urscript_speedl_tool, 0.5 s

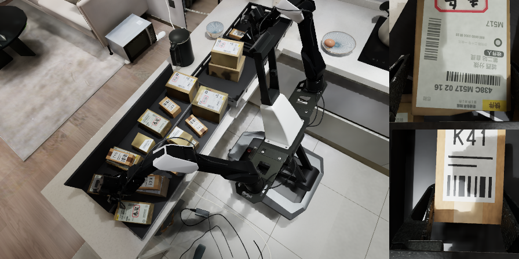R 216 899 1058, -54 76 36, 55 1 83, 56. L -448 838 128, -69 71 11, 14 -2 99, 92. Camera 929, -10 90 42, 99 11 0

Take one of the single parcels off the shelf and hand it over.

speedl(in_tool([0.000, 0.002, -0.001, 0.00, 0.00, 0.00]), a=5) # right
rq_move(80) # right
speedl(in_tool([-0.001, 0.000, 0.002, 0.00, 0.00, 0.00]), a=5) # left
rq_move(161) # left
